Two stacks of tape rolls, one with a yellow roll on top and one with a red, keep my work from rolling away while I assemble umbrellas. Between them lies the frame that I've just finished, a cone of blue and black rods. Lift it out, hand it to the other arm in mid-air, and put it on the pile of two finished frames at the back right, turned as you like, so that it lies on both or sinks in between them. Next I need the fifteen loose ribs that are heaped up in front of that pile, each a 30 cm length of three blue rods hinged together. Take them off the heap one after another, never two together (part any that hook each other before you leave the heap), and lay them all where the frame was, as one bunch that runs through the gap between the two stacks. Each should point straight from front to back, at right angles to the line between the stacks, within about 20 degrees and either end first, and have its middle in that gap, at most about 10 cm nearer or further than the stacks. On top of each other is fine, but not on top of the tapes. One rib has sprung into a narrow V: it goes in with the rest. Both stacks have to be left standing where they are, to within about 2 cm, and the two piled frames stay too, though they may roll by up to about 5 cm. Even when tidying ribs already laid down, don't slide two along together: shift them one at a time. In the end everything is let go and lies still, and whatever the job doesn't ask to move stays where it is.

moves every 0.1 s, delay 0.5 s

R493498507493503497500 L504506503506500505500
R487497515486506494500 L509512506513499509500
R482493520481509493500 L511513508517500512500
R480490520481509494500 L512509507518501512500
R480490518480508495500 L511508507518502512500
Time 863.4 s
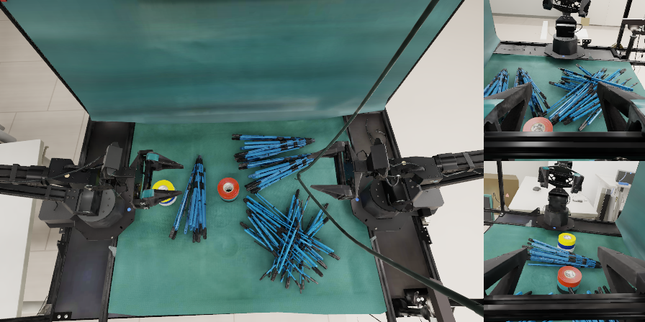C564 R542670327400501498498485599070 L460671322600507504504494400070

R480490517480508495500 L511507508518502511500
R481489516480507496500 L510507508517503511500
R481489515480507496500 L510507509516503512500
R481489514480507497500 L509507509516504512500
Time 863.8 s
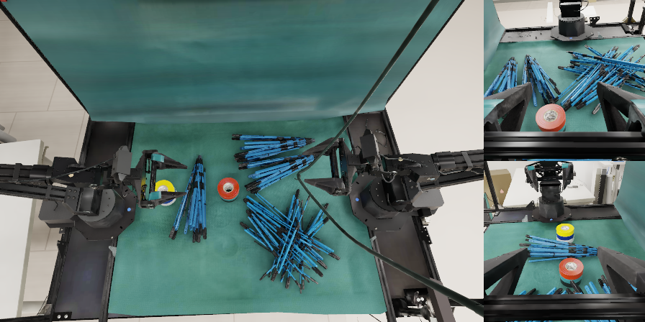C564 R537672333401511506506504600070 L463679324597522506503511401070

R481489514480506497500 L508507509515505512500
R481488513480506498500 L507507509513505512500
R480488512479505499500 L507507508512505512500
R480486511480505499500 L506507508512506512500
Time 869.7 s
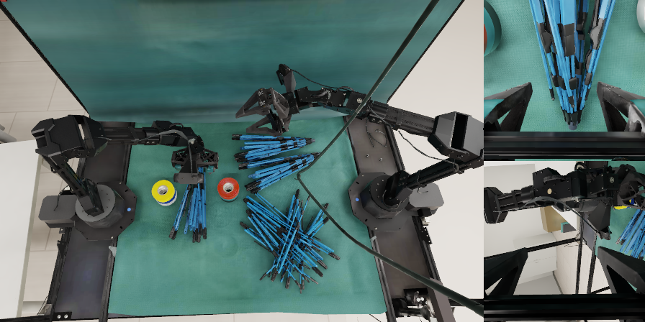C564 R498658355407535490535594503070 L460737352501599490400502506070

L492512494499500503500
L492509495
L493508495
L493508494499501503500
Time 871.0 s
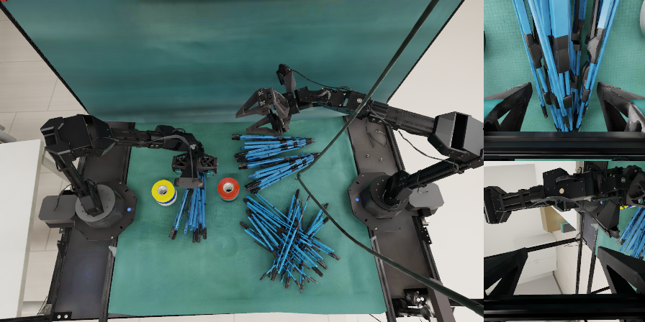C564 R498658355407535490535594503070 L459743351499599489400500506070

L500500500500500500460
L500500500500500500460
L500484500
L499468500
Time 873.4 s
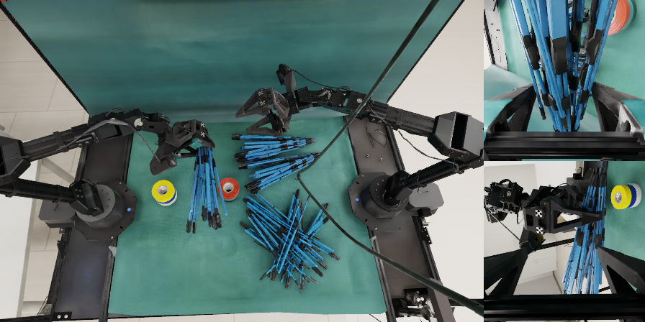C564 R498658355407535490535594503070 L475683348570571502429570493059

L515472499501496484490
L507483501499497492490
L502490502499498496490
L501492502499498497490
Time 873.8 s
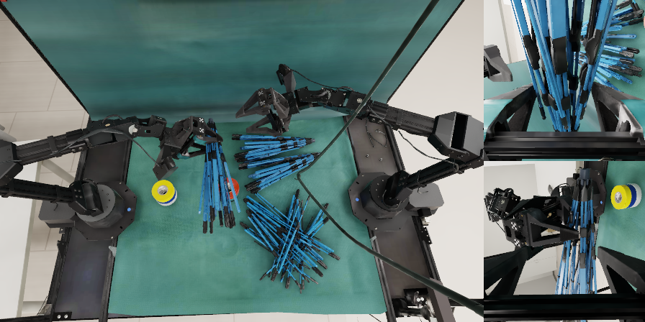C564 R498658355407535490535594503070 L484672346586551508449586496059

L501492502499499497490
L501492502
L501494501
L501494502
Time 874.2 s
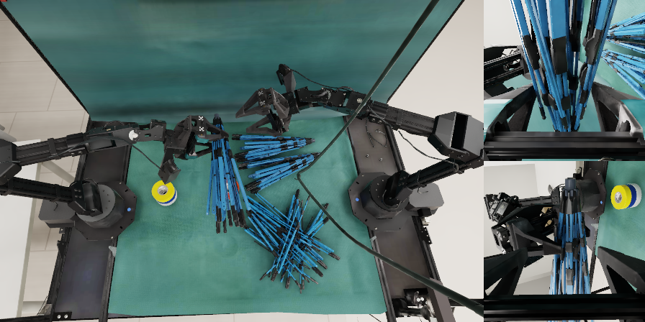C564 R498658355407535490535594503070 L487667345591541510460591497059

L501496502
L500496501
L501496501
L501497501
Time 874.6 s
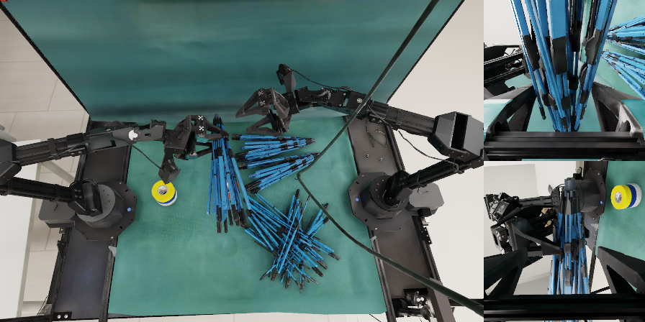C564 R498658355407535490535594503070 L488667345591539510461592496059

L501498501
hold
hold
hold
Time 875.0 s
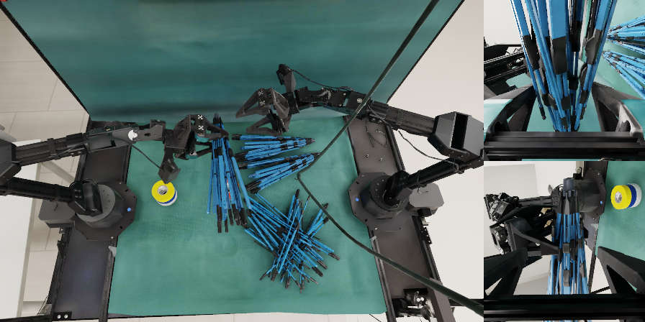C564 R498658355407535490535594503070 L488666345592539511461592495059

hold
hold
hold
hold
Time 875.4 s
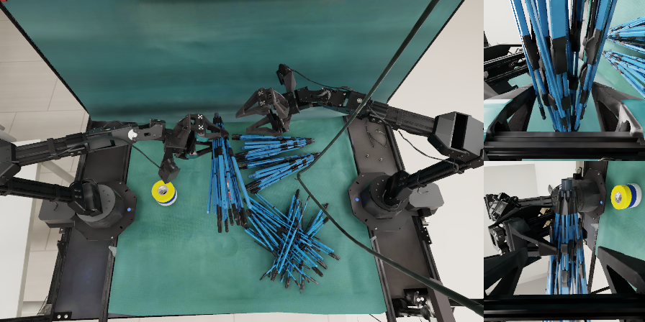C564 R498658355407535490535594503070 L488665345592538511462592496059

R497503485
R495506471
R494507465
R493508463500500500500
R491510465
R492510470
R484511481
R479513492
R476513498
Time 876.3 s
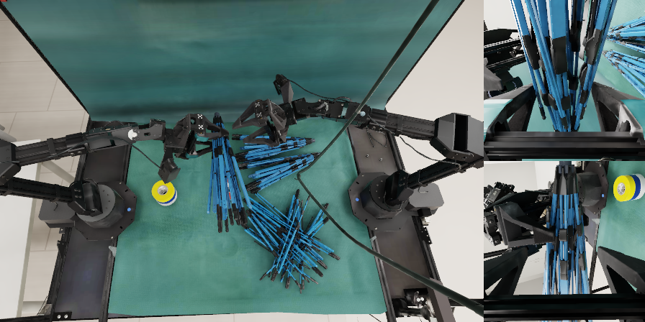C564 R495660345407535490535594503070 L488665345592538511462592496059

R484505499
R487503498
R487504498
R487503498
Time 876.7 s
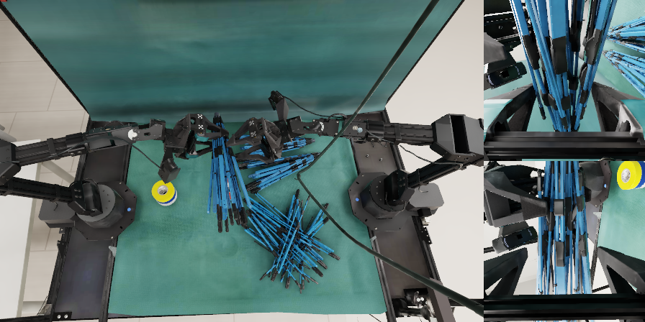C564 R490664337407536491536593503070 L488665345592538511462592496059

R488501498
R490501498
R491501499
R492500500
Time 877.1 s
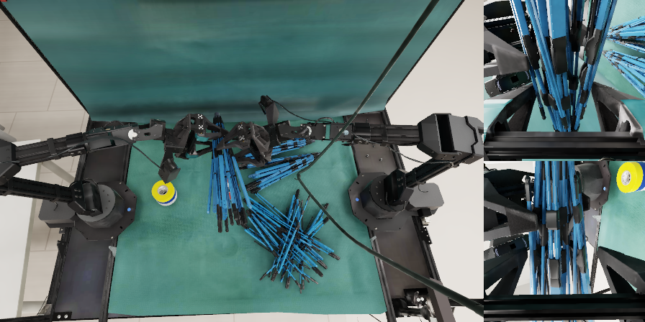C564 R485666336407536491536593502070 L488666345592538511462592496059

R492500499
R494499499
R496498499501500501460
R498496499501500501460
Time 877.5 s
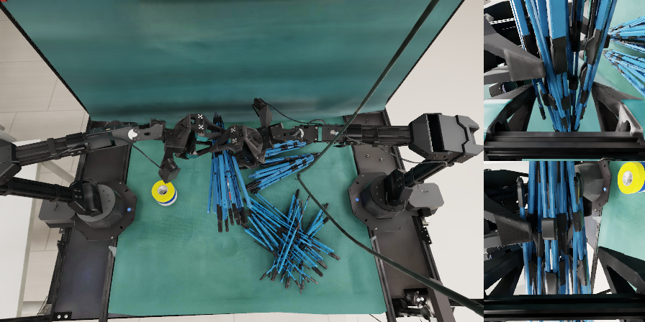C564 R481668336407536491536593503070 L488666346592538511462592496059

R500499499501500500460
R500499499501500500460
R500499500501500501460
hold
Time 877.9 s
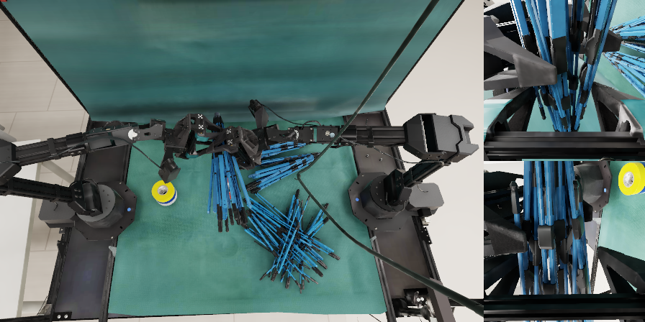C564 R479668336407536491535593502060 L488666346592539511462592496059

R500498499
hold
hold
R501498499
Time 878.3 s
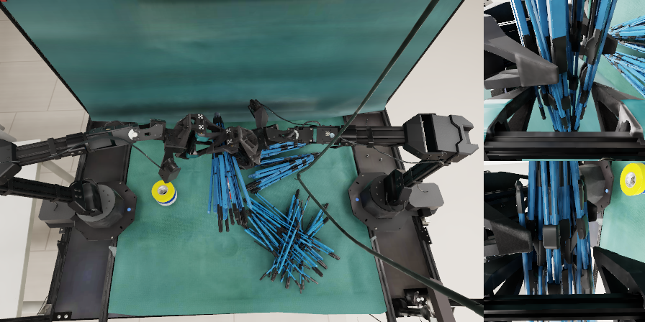C564 R479668336407535492535593502060 L488666346592539511462592496059

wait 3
L500499500500499500514
L500499500500499500513
L499499500500500500510
hold
hold
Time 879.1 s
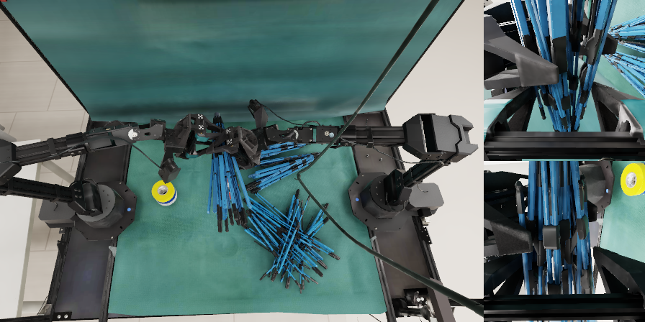C564 R479668336407535491535594502060 L488666346592539511461592496059

R501499502 L500502499
R501499502
R501499502 L486496499
L472490498
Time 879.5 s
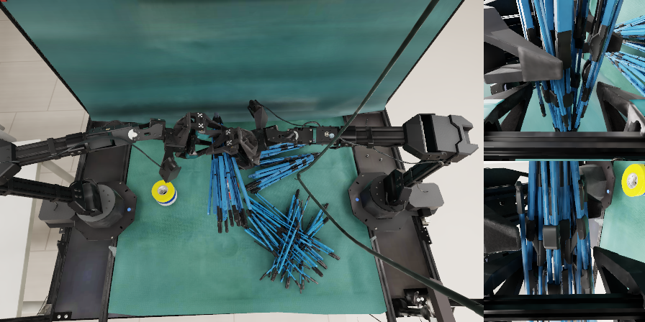C564 R479668335407535492535594504060 L488665346592538511462592495069

L462487498
L472495499
L472499495497498502500
L469499491495497503500
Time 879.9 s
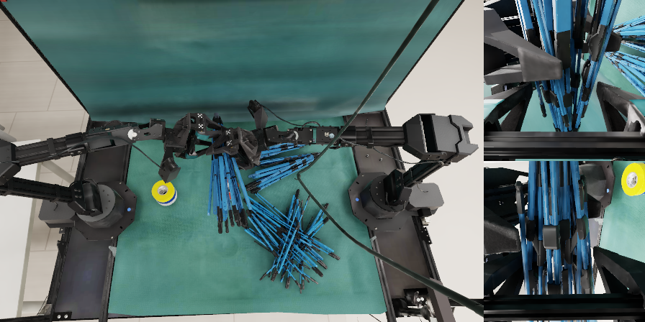C564 R479668335407535491535594504060 L487664345592538511462592496069

L464495489495496502500
L476501493497497502500
R506504504501493495490 L484506483492494503500
R511507508502487491490 L489509473487492503500
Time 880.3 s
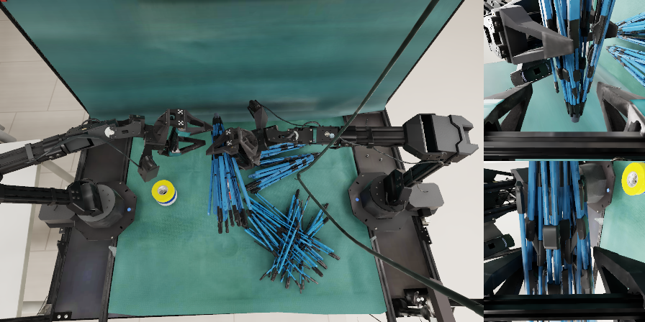C564 R479668335407535491535594503060 L476658344592537511464593496069

R508504508502490493490 L493508473491495502500
R502498505501496498490 L498508487
R503501503502492496490 L498510488496495503500
R502500501502493497490 L499510489494494502500
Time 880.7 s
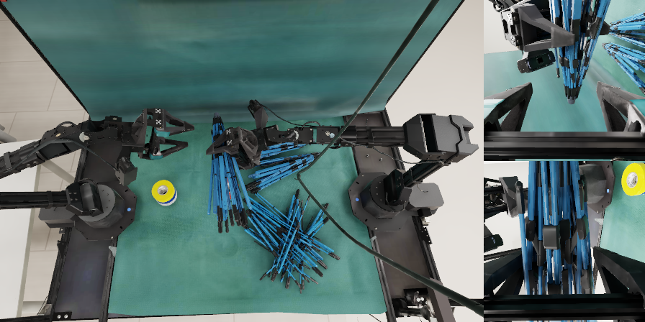C564 R480669335408537489537593504060 L466654341592537516465593486069

R505505508503490494490 L499508474492494501500
R507508511505486491490 L497507470489491500500
R511510512506483489490 L496505462488490499500
R512511513506483489490 L497503462489489498500
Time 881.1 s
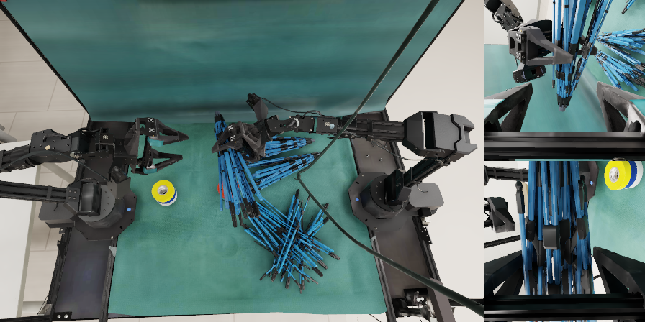C564 R483671337412544480543590510060 L464653334590538519467590472069

R512511512506482490490 L498499464489488497500
R512511511507482490490 L499498464489487497500
R512511512507482490490 L500498465489486498500
R512510512508482491490 L502498465488485498500
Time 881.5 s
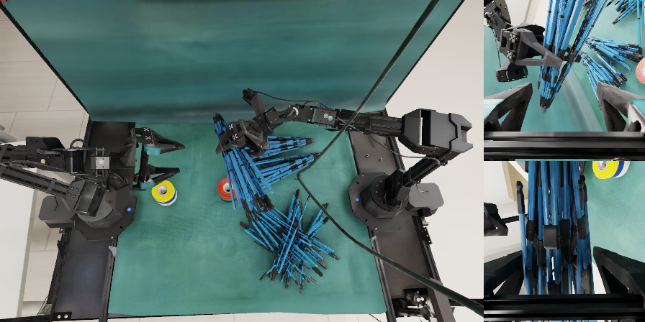C564 R487673340421553470549585521060 L463654322589540521473584453069

R512510512508482491490 L503498465488485498500
R512510512509482492490 L504499466487485498500
R513510512509482492490 L506499465487486498500
R513511512510482493490 L507500466487486498500
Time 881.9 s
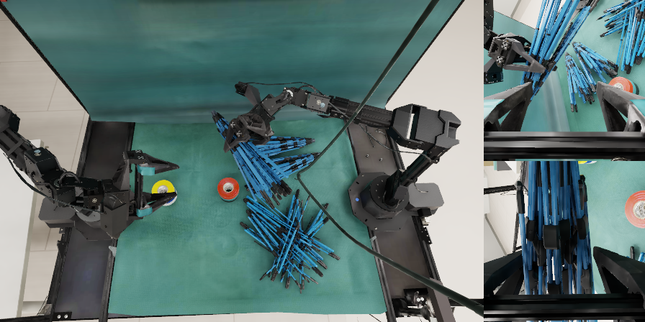C564 R493677344436566459553575539060 L462654309587542528486574435069

R513511513510483493490 L508501466487486498500
R512511513510483494490 L510500466486486497500
R512511513510483495490 L511500466486486496500
R513512513511483495490 L512500466486486495500
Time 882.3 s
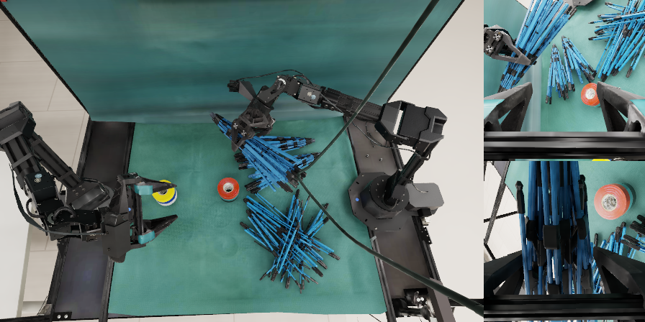C564 R499680349454576455549564559060 L464653297582545536502560420069

R513513514511483495490 L513501466486487495500
R513516513512482496490 L514501466487487493500
R513517513512482497490 L516500466487487492500
R513521513512483498490 L517500466488487490500
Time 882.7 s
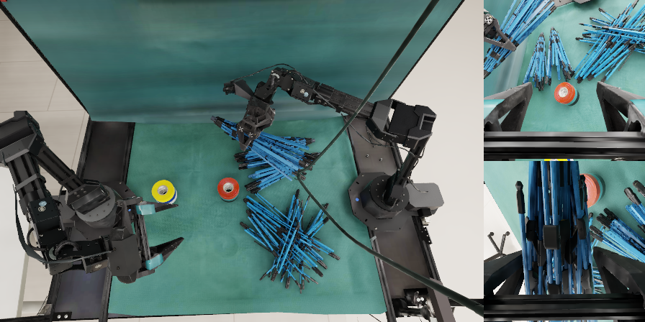C564 R505684354469585458539552576060 L467653286576550541520543412069

R514525512511484497490 L518499466488487488500
R515529511512483498490 L519499466490488486500
R515530510512483499490 L521498465492488485500
R509518505508489500490 L513498477497492489500
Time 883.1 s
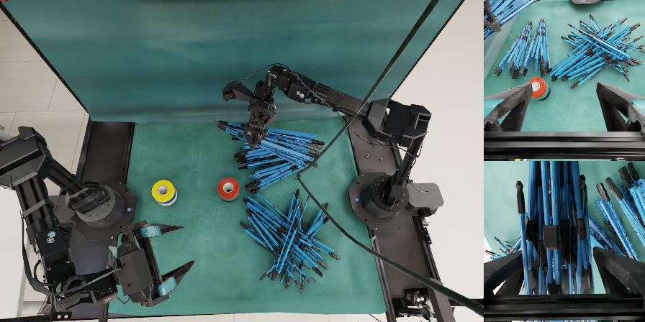C564 R510688359481592466522537590060 L473653274573552544538523410069

R509519504508489501490 L506496491500496494500
R511524506510485502490 L501495499501499497500
R513533507512484502490 L500495501
R512534507511485502490 L500496501
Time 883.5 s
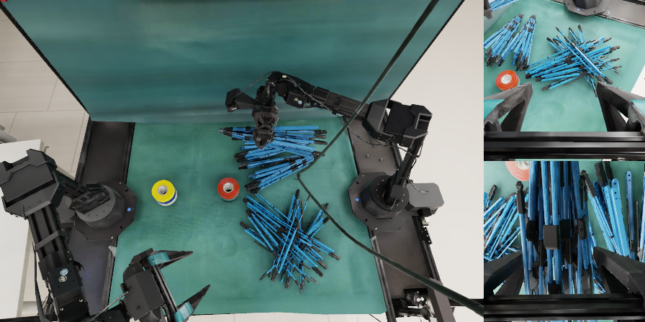C564 R516699365489597477503523597060 L480654263573547549554503416069

R509528504508488502490 L500496501
R505525501505492502490 L500497501
R503522500503495501490 L499498501
R502520499502497501490
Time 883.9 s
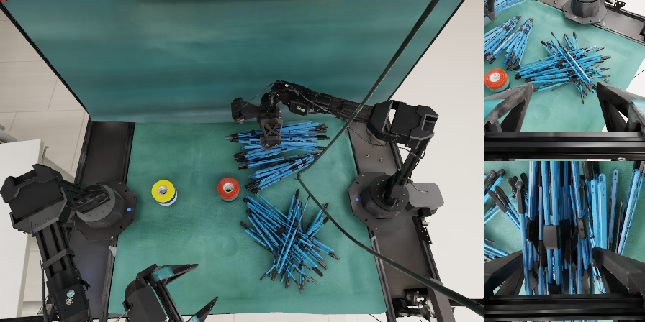C564 R520708369490599487487511599060 L482654260573545551557500418069

R502518499
R501516499501498500490
R501515499
R501514499
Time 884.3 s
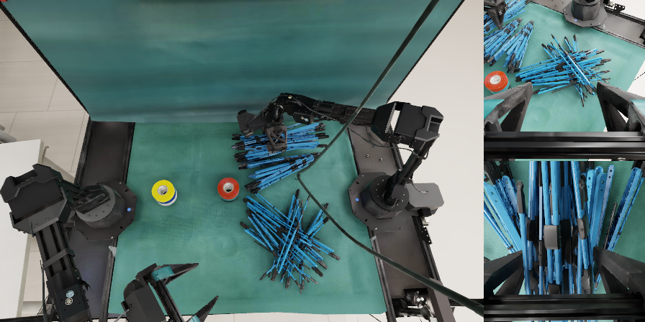C564 R522717371488599494476503597060 L482653260574544551557500418069

R502515498500498499490
R502515498
R502516498
R502513498
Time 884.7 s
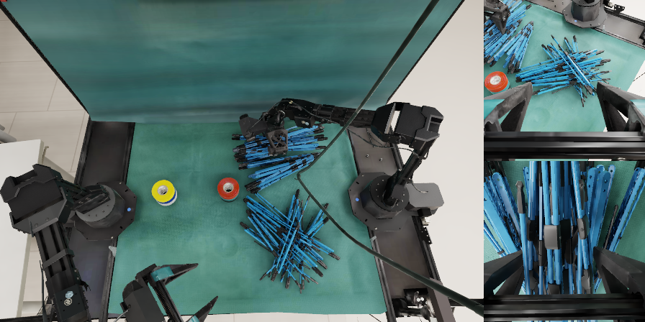C564 R523721372486599496475500597060 L482653260574543551557500418069

R502510498
R501508497
R501507498
R500506498
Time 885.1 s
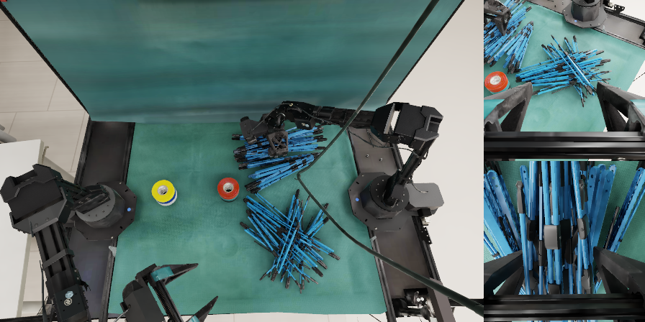C564 R523723372486599497473499596060 L482653260574543551557500418069

R500503499
hold
hold
hold
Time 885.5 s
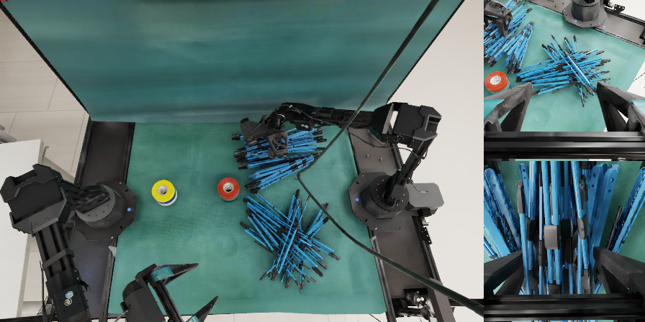C564 R523725372487599497473500596060 L482653260574543551557500418069

R500500499500499500514
R500500499500499500511
R500501500500499500509
hold
hold
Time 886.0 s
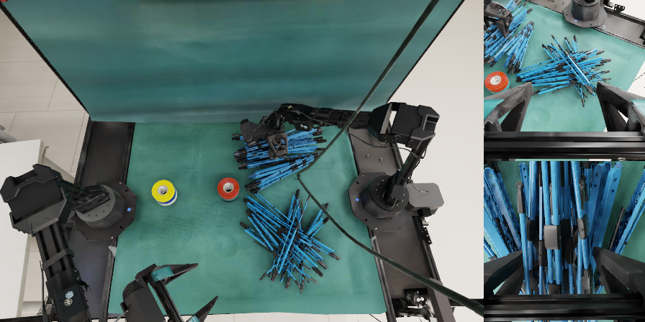C564 R524726372487599496473500596060 L482654260574543551557500418069

hold
hold
R503478500
R505455501
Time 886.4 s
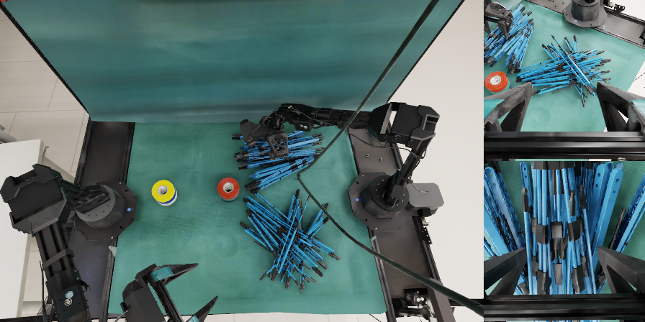C564 R523726372487599496472500596069 L482653260574543551557500418069

R502442492500497500494
R499439484500495501494
R498459471498491500484
R496476461497488499487
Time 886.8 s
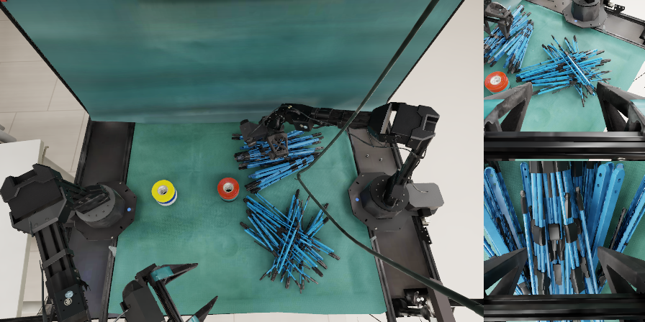C564 R524725371489599495472501596069 L482653260574543551557500418069

R496487458497487499493
R497491458497486499493
R498494458497486499493
R500497458496487497500
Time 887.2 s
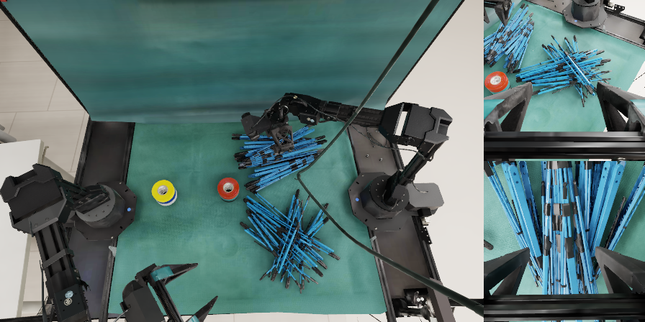C564 R526709366491599492467504594059 L482653260574543551557500418069

R500498457496487497500
R501500457497487497500
R501501457497487497500
R501502456497487496500
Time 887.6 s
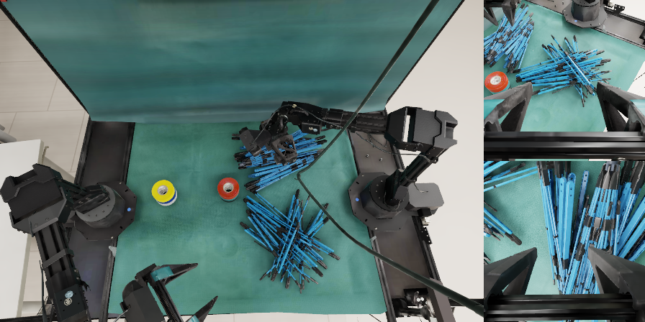C564 R525707352496599487452509587046 L482653260574543551557500418069

R502503456497486495500
R501504457497486495500
R500504457497487495500
R498502457497487496500
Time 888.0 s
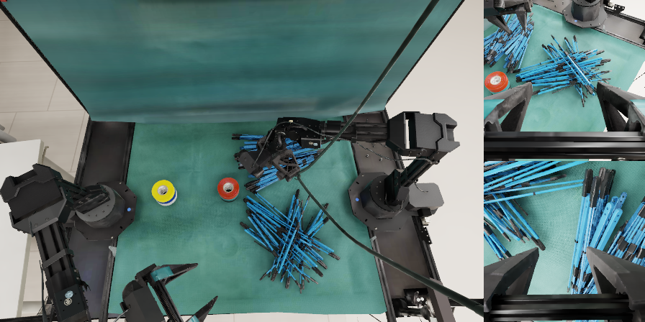C564 R526708337502599483440515578046 L482653260574543551557500418069

R498502457497487496500
R498501457497486496500
R498501457498486496500
R498501459498488496500
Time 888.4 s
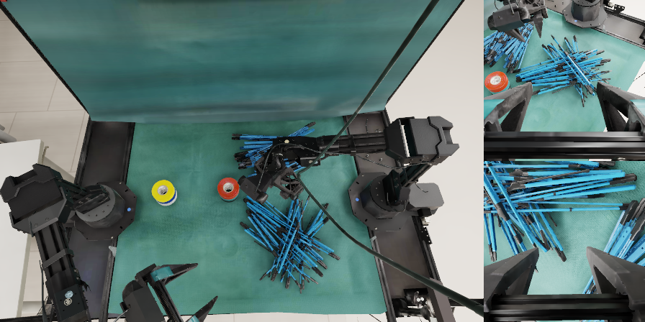C564 R528710322512597481429522567046 L482653260574543551557500418069

R497500470498491497500
R497499476499493498500
R497498480499494498500
R498498479499494498500
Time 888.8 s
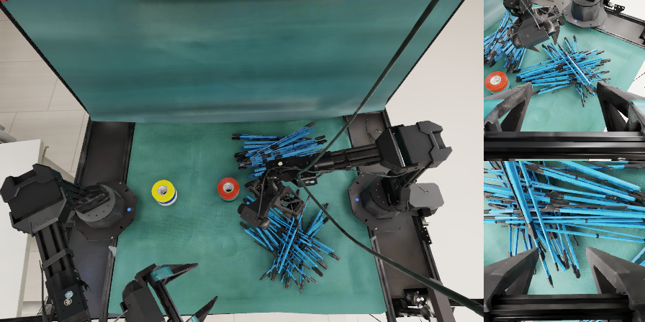C564 R528711308521596481421528555046 L482653260574543551557500418069

R498498481499494499500
R497498484499495500500
R497498487499496500500
R498497488499497499500
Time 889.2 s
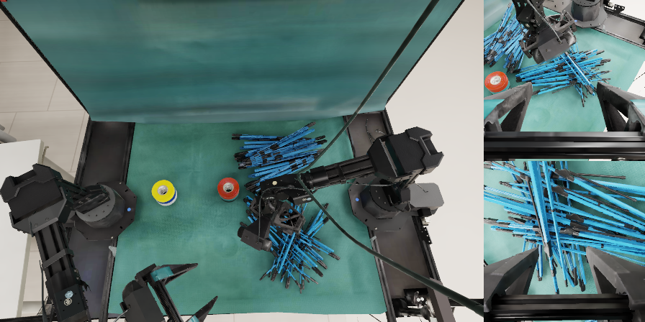C564 R529712298527595482417532547046 L482653260574543551557500418069

R498497489499497499500
R498497489499497500500
R498497489499497500500
R498496492
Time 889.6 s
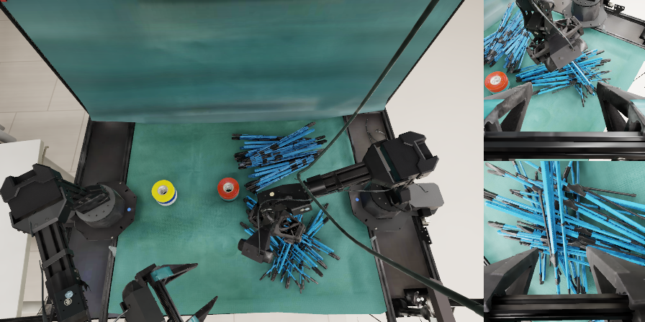C564 R529713293530594483416534542046 L482653260574543551557500418069

R498496495
R498496496
R498496497
R498496497
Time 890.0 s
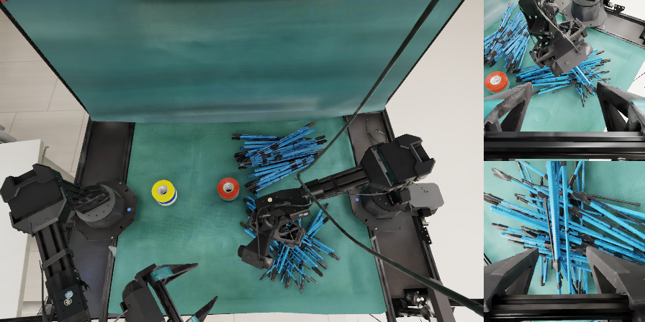C564 R529713290532593484415536539046 L482653260574543551557500418069

R498498497
R499499498
R499499499
hold
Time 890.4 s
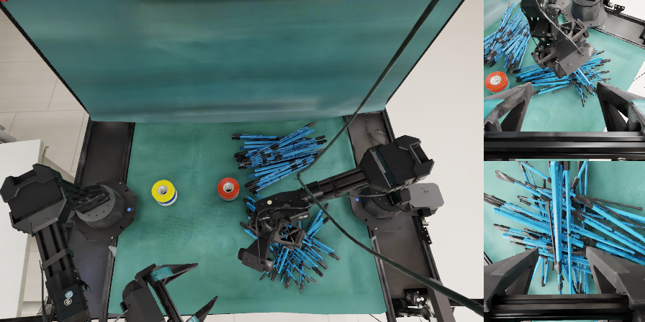C564 R529713290532593484415536539046 L482653260574543551557500418069

hold
hold
hold
R504513497500499501500
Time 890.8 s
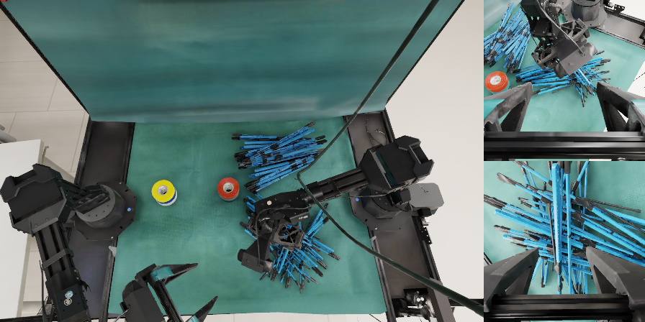C564 R528712289532593484415535538046 L482653260574543551557500418069

R507524494
R510529492499499501500
R509520495
R508518497
R508517499
R508518498
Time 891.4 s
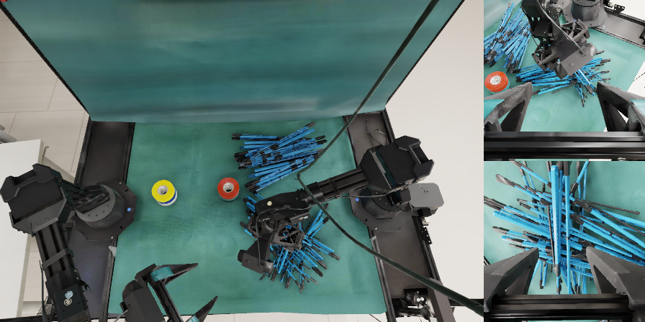C564 R529715288530594484414534537046 L482653260574543551557500418069

R508516499
R508514499
R507513499
R506512500
